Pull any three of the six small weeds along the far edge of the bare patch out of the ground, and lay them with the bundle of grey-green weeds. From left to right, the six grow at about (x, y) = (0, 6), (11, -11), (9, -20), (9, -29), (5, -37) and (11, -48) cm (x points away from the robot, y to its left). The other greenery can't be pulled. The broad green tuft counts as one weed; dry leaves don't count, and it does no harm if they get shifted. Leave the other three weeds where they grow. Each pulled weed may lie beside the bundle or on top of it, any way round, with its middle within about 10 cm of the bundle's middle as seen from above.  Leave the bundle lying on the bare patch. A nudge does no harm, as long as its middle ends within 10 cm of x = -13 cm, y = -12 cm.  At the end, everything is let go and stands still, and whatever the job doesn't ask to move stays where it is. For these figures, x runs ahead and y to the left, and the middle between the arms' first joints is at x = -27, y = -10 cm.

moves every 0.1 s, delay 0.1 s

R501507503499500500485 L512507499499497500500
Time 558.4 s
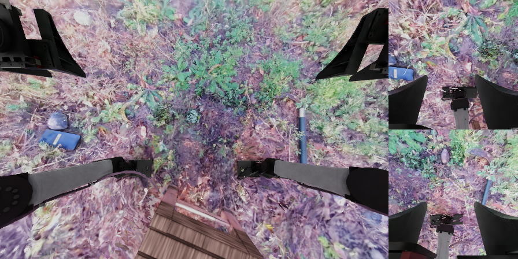C578 R600557297500587549600502497087 L419562300500589545600499501087

R502514505498500500485 L524514497499494500500
R503521509498501500491 L538521494499489499500
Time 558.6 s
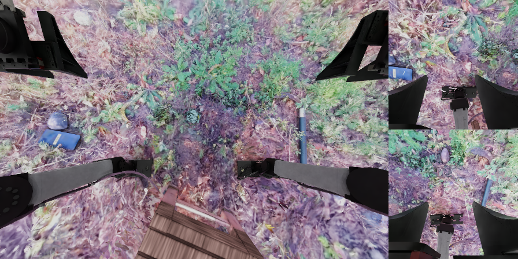C578 R600560298499588547600503497072 L423566300501591542600499501087

R503523510 L546520491500484499500
R503526510498501500500 L552522489501479499500
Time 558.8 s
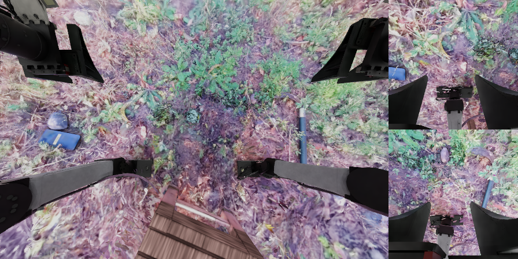C578 R601565300499589545600503497072 L431570299500592539600499503087

R503527509498501500500 L555525490501476500500
R504530511498502499500 L556528491501473500500
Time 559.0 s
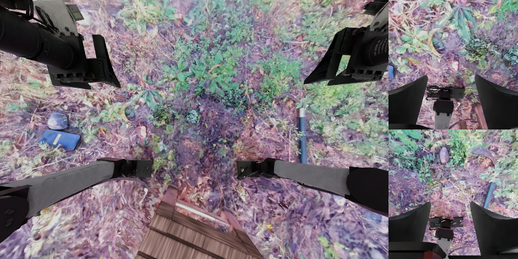C578 R601570302498590543600503497072 L442576297497593537600499509087

R504534512497502499500 L555529493501472499500
R505536513497503499500 L555531496501471499500
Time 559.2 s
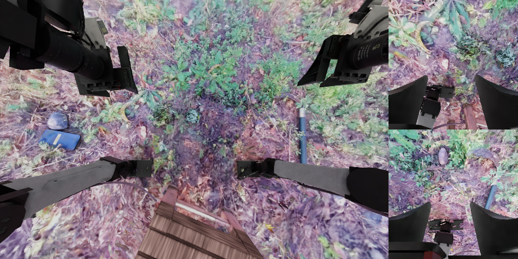C578 R602576304499591542600503496072 L452580295494593536598499518087

R506539514496503500500 L556535497500471500500
R506542515495503500500 L558536497500471500500
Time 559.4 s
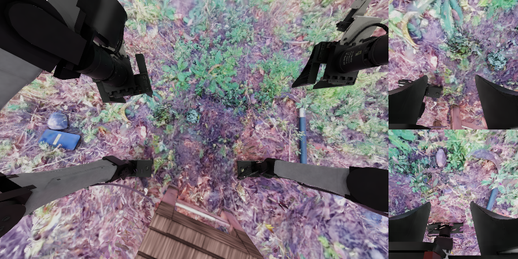C578 R603582306500591541600503495072 L462586293490594533596501528087

R505543515494503500500 L559535498501471499500
R505540514495503500500 L560534499502472498500
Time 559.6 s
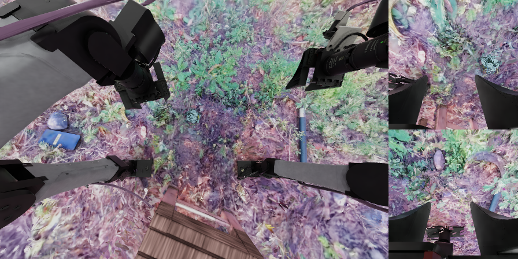C578 R604590309500593538600503494072 L472593291485595528592504539087

R505537513495503500500 L562532500503473498500
R505533512496502500500 L563526502505474497500
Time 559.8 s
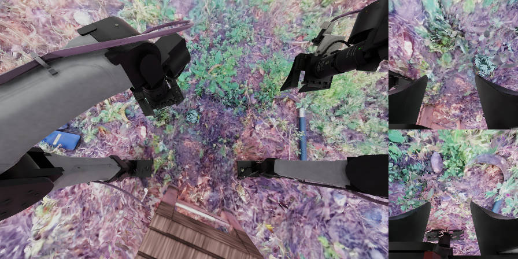C578 R604596311500594535600503493072 L482600289480595524587506548087

R505531511496502499500 L561523503505476496500
R504527510497502499500 L552519503504479496500
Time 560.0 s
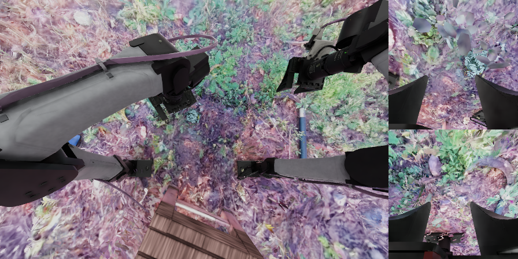C578 R605601313500594533600503492072 L492606289478595522582505557087

R503524508497502499500 L544516503504481497500
R502515506 L528507502503487497500
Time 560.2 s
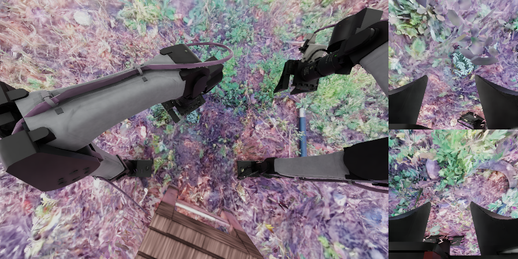C578 R606605314500595532600503492072 L499610289477595521576504564087

R501508503 L516501501503491497500
R501503503 L508495502502495498500
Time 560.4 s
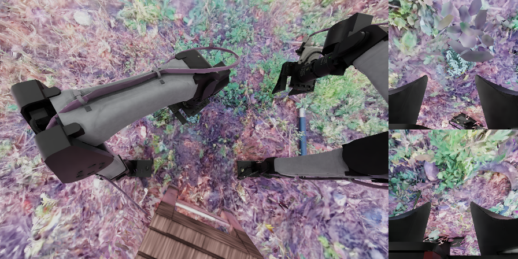C578 R606607314500595530600503491072 L501611289476595520573504568087

R501502503 L507495502502497498500
R501502503 L507495502
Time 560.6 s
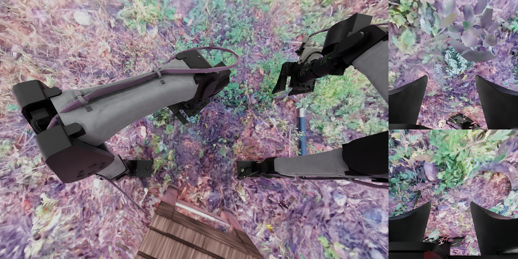C578 R606607314500595530600502491072 L502611289476595521572503569087

R501502503 L506497501
R500502502 L505498500
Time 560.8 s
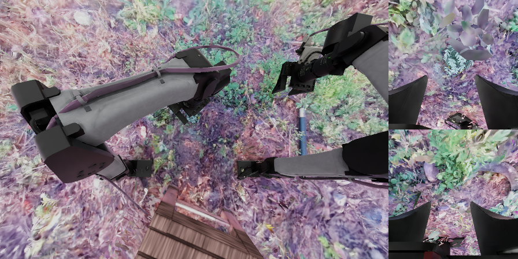C578 R606607315501595531600502491072 L503610289477595521571501570087

R500502501 L503499499
hold
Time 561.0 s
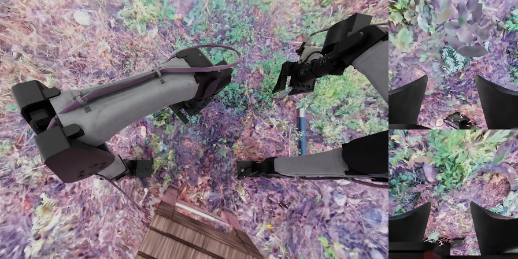C578 R606607315501595531600502490072 L503610289477595521571501570087

hold
hold
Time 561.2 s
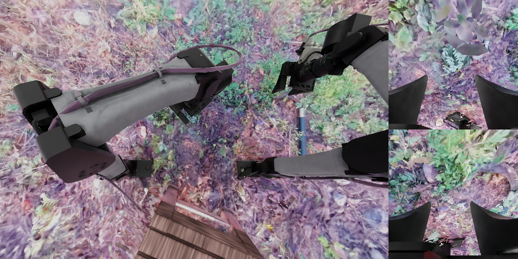C578 R606607315501595531599502490072 L503610289477595521571501570087

hold
L500513504
L501527507
L497540508
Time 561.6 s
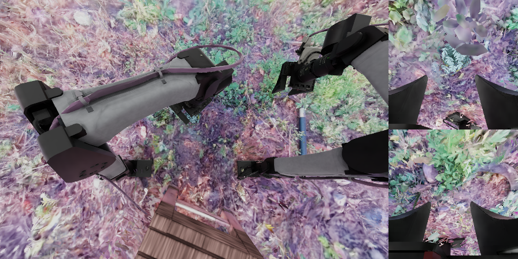C578 R606607315501595531599502490072 L505612291480595523571498570087

L487548506498501504500
L483544505497501504500
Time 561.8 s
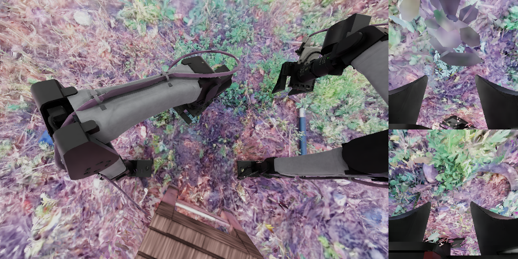C578 R606607315501595531600502490072 L506619291480595523571498570087

L482538506498501504500
L482529507498500503500
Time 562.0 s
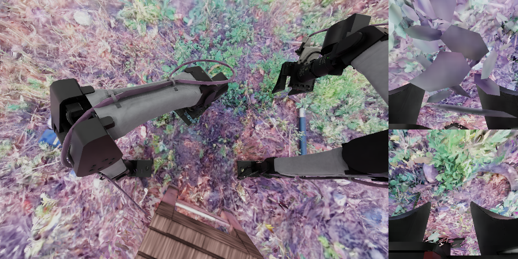C578 R606607315501595531600502490072 L505625292479595523571499570087

L483524505498501503500
L485517503498501503500
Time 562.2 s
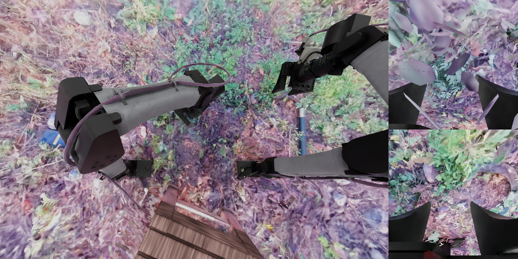C578 R606607315501595531600502490072 L504628293479595522571499570087

L487511502498501503500
L489508501
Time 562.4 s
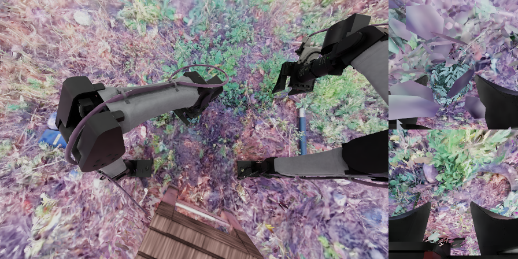C578 R606607315501595531600502490072 L503629293478595522572500570087

L489507502
L490507502
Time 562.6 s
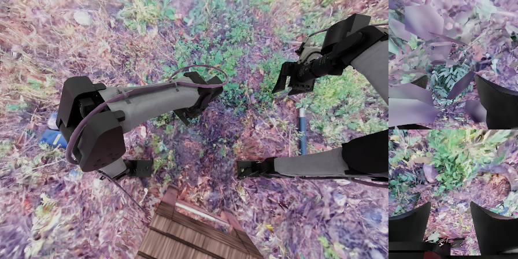C578 R606607315501595531600502490072 L503629293478595522572500570087

L490507502
L491506501
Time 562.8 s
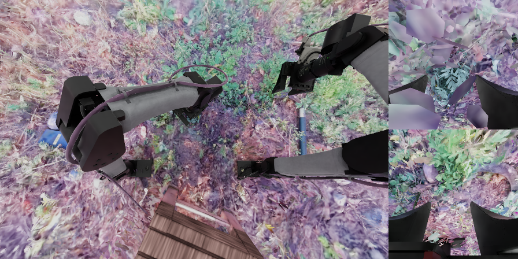C578 R606607315501595531600502490072 L502630293478595521572501570087

L494504500
L498502500
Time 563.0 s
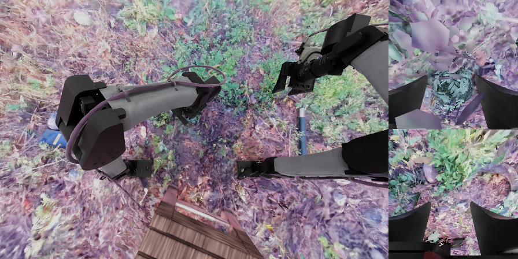C578 R606607315501595531600502490072 L501631293477595521572503570087

hold
hold
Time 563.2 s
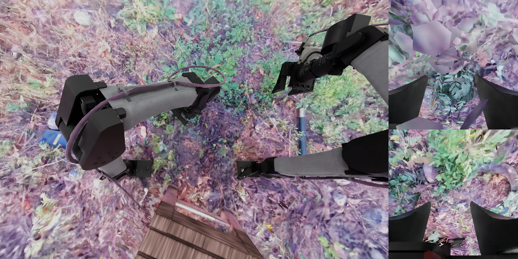C578 R606607315501595531600502490072 L501631293477595521572503569087

L500500501501500500460
L500500501501500500460
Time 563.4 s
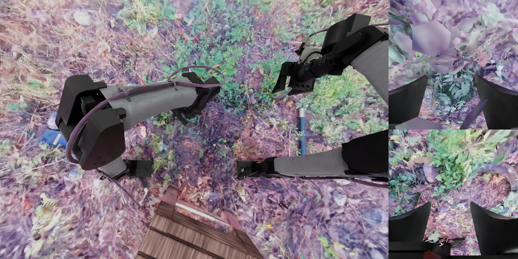C578 R606607315501595531600502490072 L501631293477595521572502569070

L499500500501500500460
L499499500500500500460
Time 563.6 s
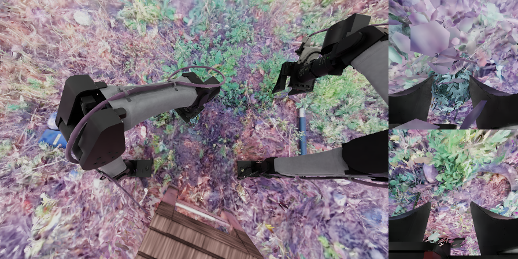C578 R606607315501595531600502490072 L501631293477595521572502569061

L499499500500500500460
L499499500500500500460
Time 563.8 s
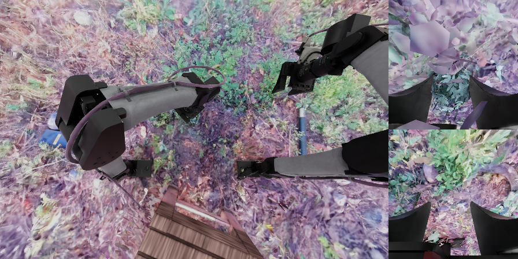C578 R606607315501595531600502490072 L501631293477595521572502569061

L502498493
L505497485
L508497479
L509497476
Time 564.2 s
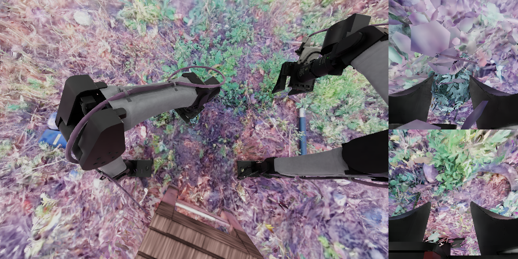C578 R606607315501595531600502490072 L501631293476595522572502570061

L511497473
L512498471
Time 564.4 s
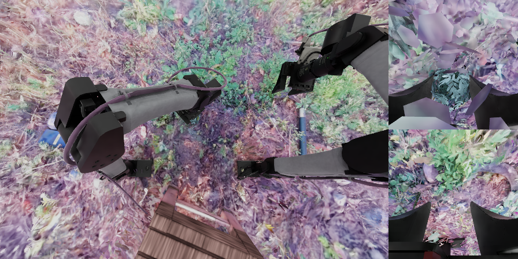C578 R606607315501595531600502490072 L501631292475594525572501569061

L511498473497499497490
L510497476497499497490
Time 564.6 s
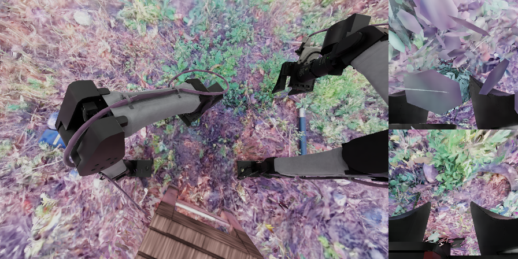C578 R606607315501595531600502490072 L502631290474593526572501569061

L511497476496499497490
L512497475496499497490
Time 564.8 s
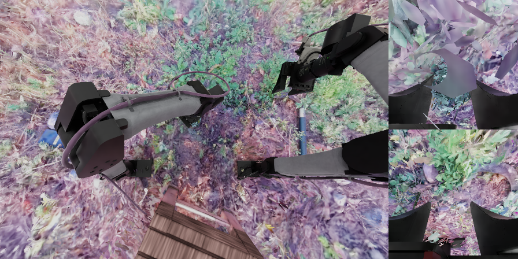C578 R606607315501595531600502490072 L502631289474593526572501570061

L512498473495499496490
L513498473495500496490
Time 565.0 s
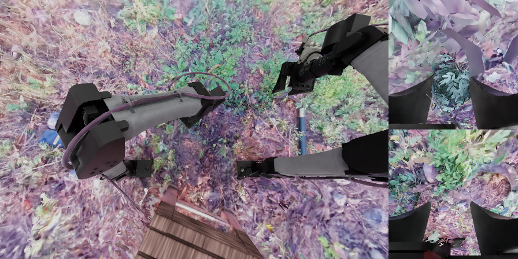C578 R606607315501595531600502490072 L503631288473593527572500570061

L511498475494500496490
L510498478494500496490
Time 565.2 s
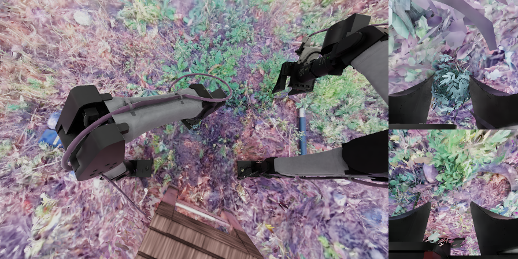C578 R606607315501595531600502490072 L503631287473592527572500569061

L510498479494499496490
L509498479494499496490
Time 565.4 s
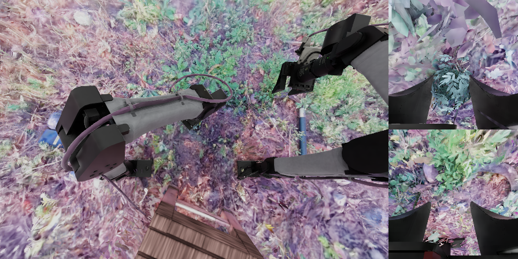C578 R606607315501595531600502490072 L503631287473592527572500570061

L510498480494500496490
L509498480494500496490
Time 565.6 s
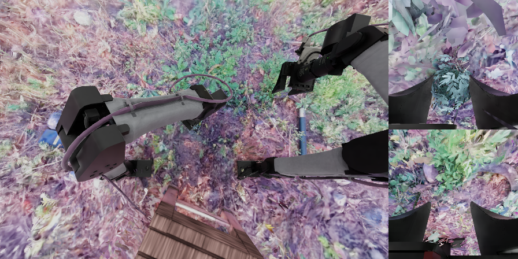C578 R606607315501595531600502490072 L503631286473592527572500570061

L509498482494500496490
L506498487495499496490
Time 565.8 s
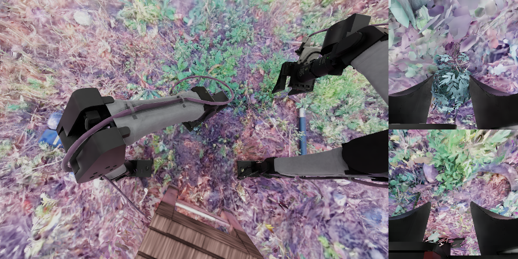C578 R606607315501595531600502490072 L505631283474593525572501569061

L504498493497499497490
L502498497
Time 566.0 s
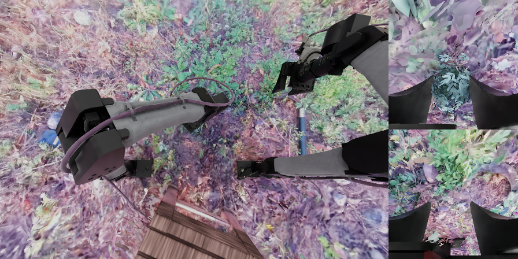C578 R606607315501595531600502490072 L505631282476594522571502570061

L501498500
L501498501
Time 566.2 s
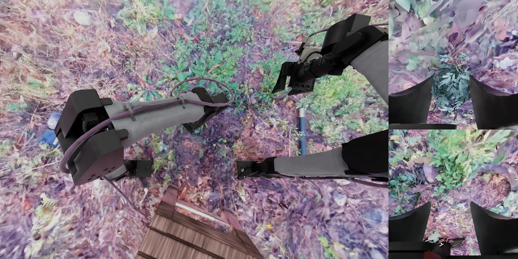C578 R606607315501595531600502490072 L505631281476595521571502570061

L500498502
L500498502
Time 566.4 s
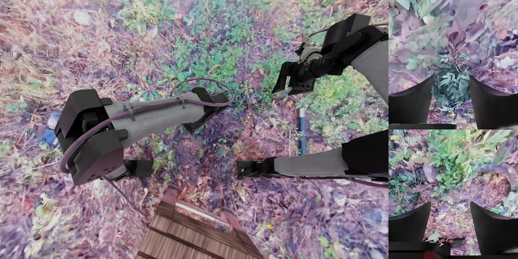C578 R606607315501595531600502490072 L506631281477595521571502570061

L500498502
L500498502
L500499503
L500499503
L500499503
L499499503
L500499503501500500527
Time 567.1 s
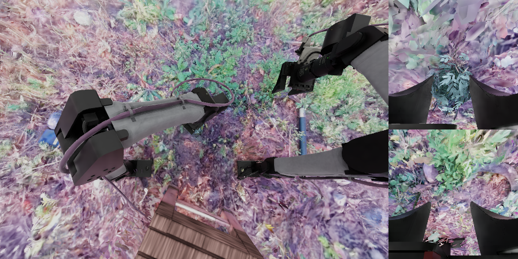C578 R606607315501595531600502490072 L506631281477595521571502570061

L500499502501500500527
L500499502501500500523
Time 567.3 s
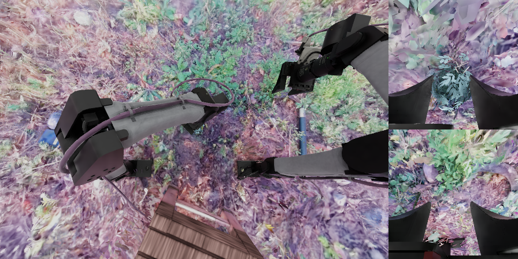C578 R606607315501595531600502490072 L506631281477595520571502570086

L499499503
L499499503
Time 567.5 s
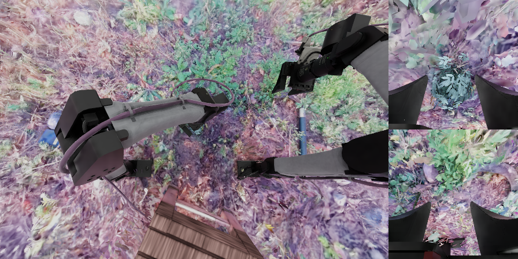C578 R606607315501595531600502490072 L506631281477595520571502570087

L499499503
L499499503
L499486503
L499473503
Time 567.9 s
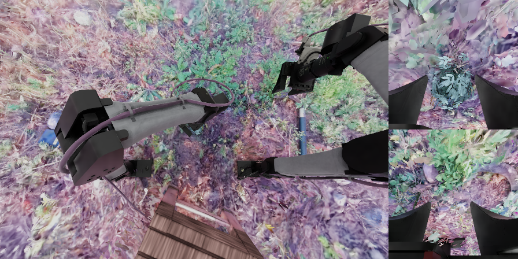C578 R606607315501595531600502490072 L505631280476595520571503570087

L503455505
L509443509504500496500
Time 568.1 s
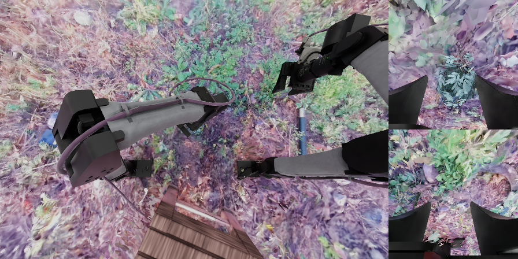C578 R606607315501595531600502490072 L503625279473595518571507570087

L510443516504510495500
L509449522503521496500
